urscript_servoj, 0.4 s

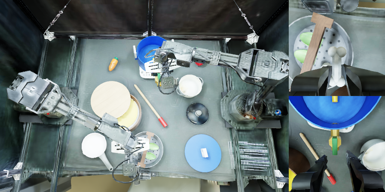R joints -19 15 -5 1 79 -119, 142 -54 142, -1 -1 -100, 20 -98 1, 36. L joints -24 18 5 -6 58 62, -198 61 84, -15 -10 -98, -10 99 -8, 14. Camera -211 12 924, 29 1 -96, 2 -100 0
servoj([-0.3313, 0.2601, -0.0876, 0.0128, 1.3815, -2.0807]) # right
rq_move(111) # right
servoj([-0.4122, 0.3084, 0.0812, -0.1067, 1.0154, 1.0865]) # left
rq_move(200) # left

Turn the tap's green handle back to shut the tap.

servoj([-0.3351, 0.2863, -0.0357, 0.0123, 1.3013, -2.0853]) # right
servoj([-0.4647, 0.1636, 0.2666, -0.0693, 0.9307, 1.0046]) # left
rq_move(255) # left
